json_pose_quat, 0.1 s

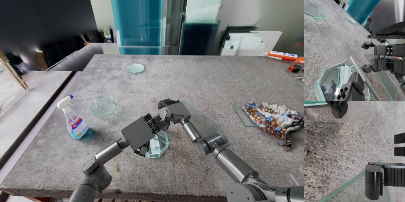R 598 -76 39, 11 36 -93, -99 16 -5, 122, tips -60 -29 152, -101 -167 146, -77 -188 143, -6 -91 65. L 457 10 126, 51 -10 -86, 71 -51 48, 37, tips -59 85 126, -61 127 121, -38 152 127, -11 105 32. Base. Camera 58 1 696, 72 0 -69, 0 -100 -1
{"right": {"position": [0.598, -0.076, 0.039], "rotation": [0.160, -0.642, 0.743, 0.102], "gripper": 0.122, "thumb": [-0.060, -0.029, 0.152], "index": [-0.101, -0.167, 0.146], "middle": [-0.077, -0.188, 0.143], "ring": [-0.006, -0.091, 0.065]}, "left": {"position": [0.457, 0.010, 0.126], "rotation": [0.172, 0.846, 0.462, 0.205], "gripper": 0.037, "thumb": [-0.059, 0.085, 0.126], "index": [-0.061, 0.127, 0.121], "middle": [-0.038, 0.152, 0.127], "ring": [-0.011, 0.105, 0.032]}, "base": [0.000, 0.000, 0.000]}

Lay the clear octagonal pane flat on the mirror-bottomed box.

{"right": {"position": [0.597, -0.075, 0.037], "rotation": [0.159, -0.641, 0.743, 0.107], "gripper": 0.124, "ring": [-0.006, -0.090, 0.065]}, "left": {"position": [0.456, 0.012, 0.126], "rotation": [0.169, 0.846, 0.465, 0.199], "gripper": 0.043, "thumb": [-0.059, 0.084, 0.127], "index": [-0.062, 0.129, 0.122], "middle": [-0.039, 0.155, 0.127]}}
